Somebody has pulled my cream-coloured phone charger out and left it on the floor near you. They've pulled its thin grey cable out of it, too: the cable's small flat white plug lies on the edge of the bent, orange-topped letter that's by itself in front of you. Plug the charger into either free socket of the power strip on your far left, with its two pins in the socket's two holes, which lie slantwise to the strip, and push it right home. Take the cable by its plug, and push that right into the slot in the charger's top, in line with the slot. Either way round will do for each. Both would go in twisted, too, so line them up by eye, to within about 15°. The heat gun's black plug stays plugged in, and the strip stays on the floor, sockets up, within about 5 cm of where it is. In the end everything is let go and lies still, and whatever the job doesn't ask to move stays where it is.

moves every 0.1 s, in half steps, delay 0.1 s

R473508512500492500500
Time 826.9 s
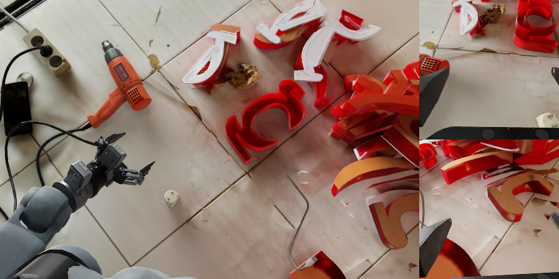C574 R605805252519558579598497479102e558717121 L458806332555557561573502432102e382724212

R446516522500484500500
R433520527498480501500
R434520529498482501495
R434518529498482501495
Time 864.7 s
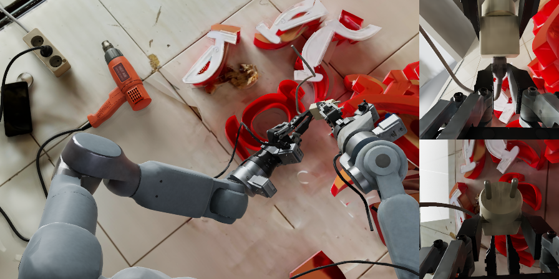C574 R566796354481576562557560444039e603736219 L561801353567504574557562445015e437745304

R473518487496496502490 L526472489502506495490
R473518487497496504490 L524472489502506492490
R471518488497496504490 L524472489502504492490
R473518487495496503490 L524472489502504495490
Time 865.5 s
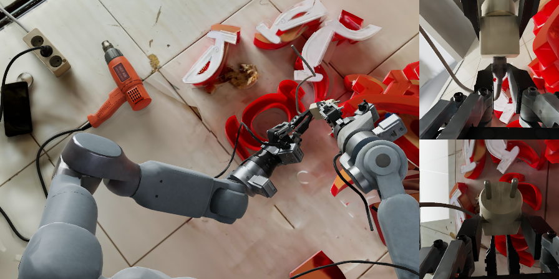C574 R566795354481576562557560444039e603736219 L561801353567504574557562445015e437745304

R474520485495496503490 L525474487502506495490
R473518487496496505490 L523472488502504495490
R471518488497496504490 L524472489503504494490
R473518487496496502490 L524472489502504492490
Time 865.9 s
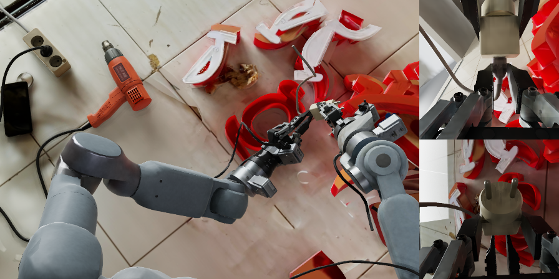C574 R566796354481576562557560444039e603736219 L561801353567504574556562445015e437745304

R473518487496496502490 L526472489502504492490
R473518487495496503490 L525472487502504495490
R472518486495494503490 L523472488502504495490
R473518487497494504490 L524472489501504493490
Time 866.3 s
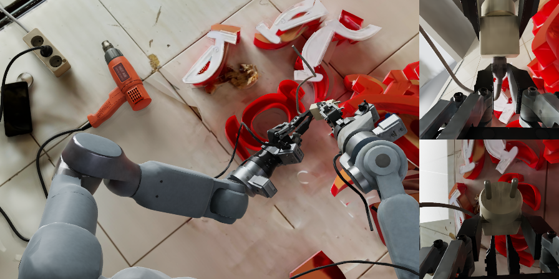C574 R566796354481576562557560444039e603736219 L561801353567504574556562445015e437745304

R471518488497496504490 L524472489502504492490
R489504488496496502490 L511484487502506492508
R505490488495496503490 L500496487502506495500
R504492491 L499496489503504496523
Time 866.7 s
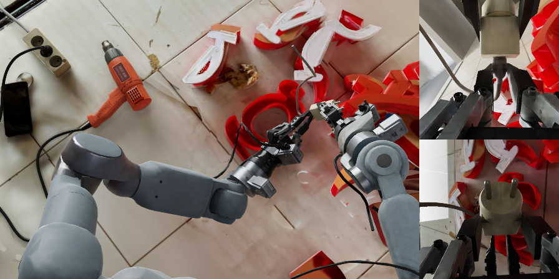C574 R567795353479577560557560444039e603736219 L561800352569502572557561444016e437745304

L496500497501500497523
L492506498500500500523
L491510496498500501511
R478494496504500512490 L464502492492506493513
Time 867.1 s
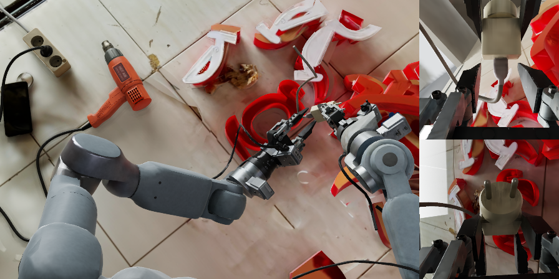C574 R566795353478577560557560444039e604735218 L561799352569500572557560445043e434744304

R454486491507500521490 L438492486485514485509
R460488490505502518490 L438496490488512491506
R457486491504502520490 L446490484484514488500
R447480490507502526490 L445482477480518484500
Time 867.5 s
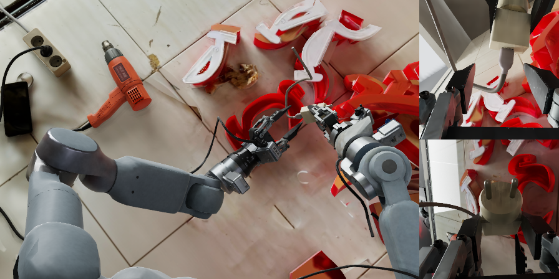C574 R557792351468571563547570446039e603737215 L551797349576500565557548433052e422740305

R460488490506502520490 L446490488485512490500e437476493
R458488489504502520490 L450486484486512487500e441478488
R446480488508502528490 L444478480481518481500
R461486491506500520490 L452490494487510489500
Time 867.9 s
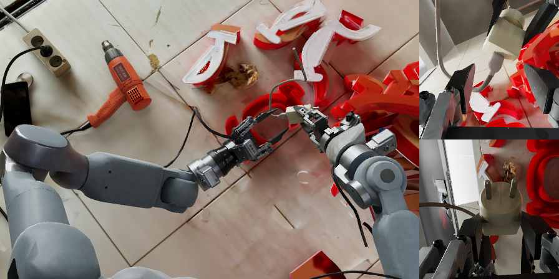C574 R547788349457561567534580450039e601741210 L539793347583498556553532422052e411733305

R460490490503500519490 L453488493487510489500
R448480492507502526490 L447480478482518483500
R456488490506502520490 L446492493488512491500e454478482
R456488490504502520490 L453490489487512489500e451492463
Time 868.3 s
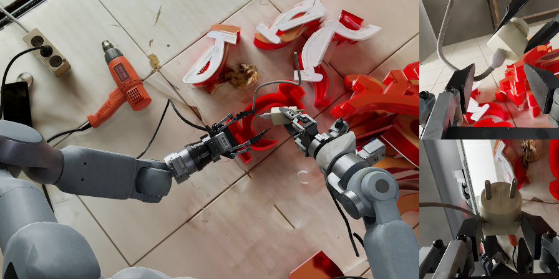C574 R537785346448550569520586452039e598744206 L529789344588495547547518414052e399729300

R445478491507502526490 L442480486481516481500
R457486491505500518490 L447490499488508491500
R456488490504500520490 L435484501483508486500e444538375
R445478491508502528490 L427478496481514481500e455536374
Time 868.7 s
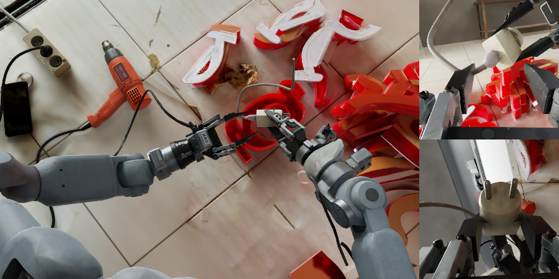C574 R529782345443540571508589456039e595747203 L522785341592491538539506408052e391732287

R456492490503500519490 L442488502487508489500e476526413
R455488488504500520490 L443490503487508489500
R442478490508502528490e460528481 L445476491481516481500
R455492488503500519490 L459492495488510491500
